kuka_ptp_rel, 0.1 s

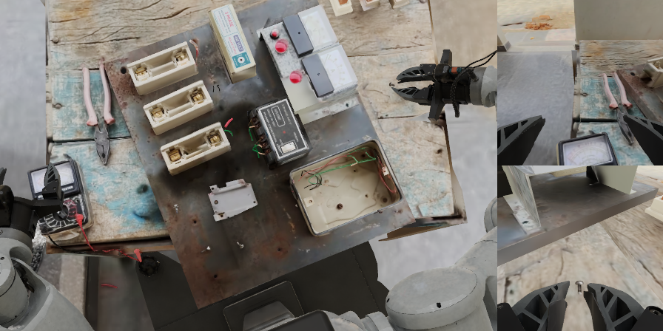R joints -72 -34 62 -37 38 -25 71, 397 -448 16, 49 66 -57, 80 -60 0, 20. L joints 92 -82 -116 -118 26 51 -62, 461 304 177, 79 -22 -57, -27 -96 -1, 79. Camera 148 -3 1218, 17 -7 -98, -36 -93 0

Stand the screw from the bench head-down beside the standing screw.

R: PTP_REL {A1 0.57, A2 -0.51, A3 -0.19, A4 0.84, A5 -0.28, A6 -0.35, A7 0.13}
R: GRIP(19.7)
